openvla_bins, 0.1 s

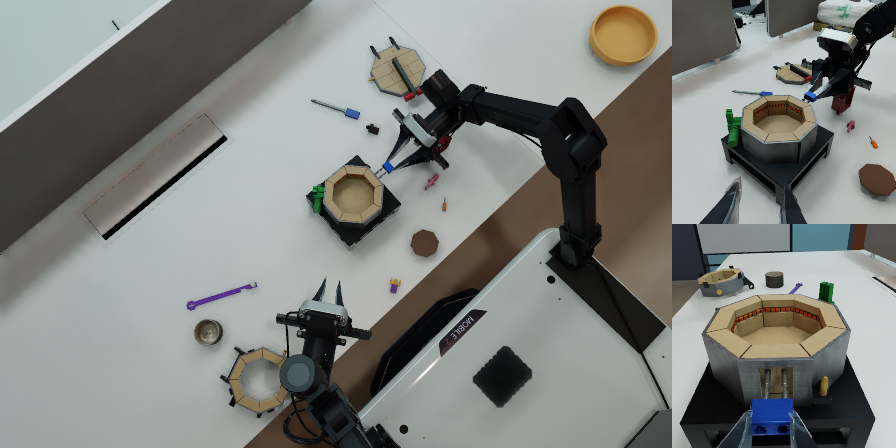R 127 -134 1149, -75 66 5, -64 -75 19, 23. L -8 116 971, 18 -90 40, 98 18 -4, 24. Camera 1200, -2 -22 -98

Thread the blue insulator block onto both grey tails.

128 128 128 128 128 128 37 128 128 128 128 128 128 71
